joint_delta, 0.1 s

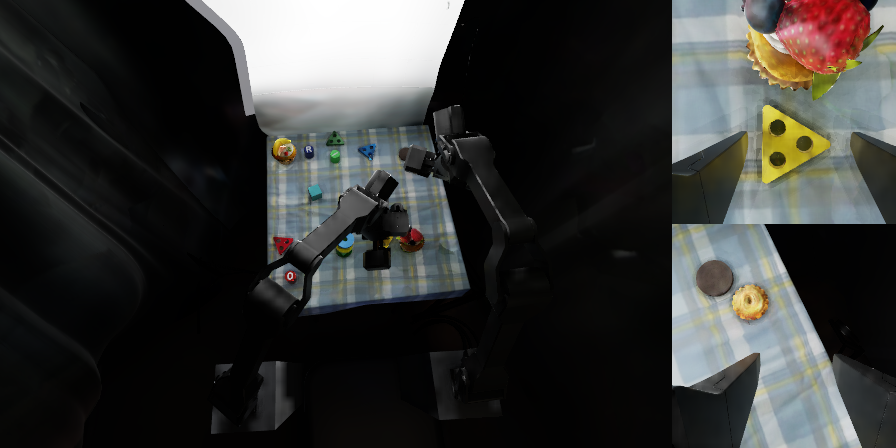R joints 4 118 99 -49 11 25, 483 -246 110, 37 -16 -91, -38 -92 0, 47. L joints -39 130 99 -45 19 53, 343 -100 27, -3 -40 -92, -100 8 -1, 65. Camera 51 33 875, 38 -1 -93, -5 -100 -1

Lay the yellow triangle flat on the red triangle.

R500500500500500500501 L501504488517502501495
